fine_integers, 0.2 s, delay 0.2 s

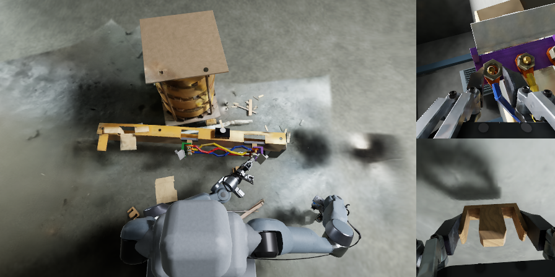R 79 -768 49, -19 -19 -96, 72 -70 0, 72. L 403 -306 344, 72 -67 -17, 1 26 -97, 25. Camera 57 -22 1546, 36 -2 -93, -2 -100 1
7884,-76789,4894,27773,11750,-3781,7180,40279,-30591,34404,-6152,19202,-14789,2470

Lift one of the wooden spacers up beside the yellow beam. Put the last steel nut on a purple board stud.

7868,-76791,4893,27773,11741,-3792,5850,40269,-30828,34631,-6076,19192,-14804,1132
